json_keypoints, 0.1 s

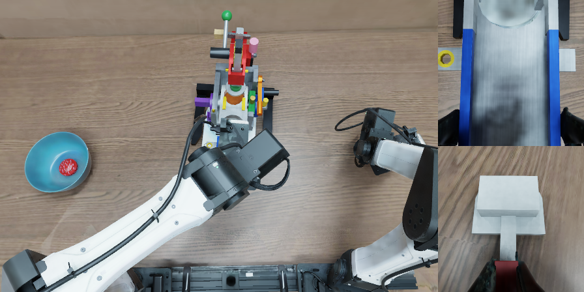R 308 -446 28, 16 -69 -71, -97 -25 2, 12. L 245 5 196, 44 -4 -90, -9 -100 0, 67. Camera 65 26 792, 35 0 -94, -3 -100 -1
{"right": {"points": [289.1, -363.4, 113.4, 323.7, -441.7, 27.8, 292.7, -449.7, 28.5]}, "left": {"points": [192.2, 10.0, 303.8, 240.9, -38.7, 196.3, 248.8, 47.9, 195.9]}}

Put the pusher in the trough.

{"right": {"points": [291.4, -363.3, 150.2, 322.5, -443.6, 66.0, 303.1, -448.6, 66.0]}, "left": {"points": [206.5, 8.4, 303.1, 256.4, -20.3, 195.3, 261.4, 25.8, 195.3]}}
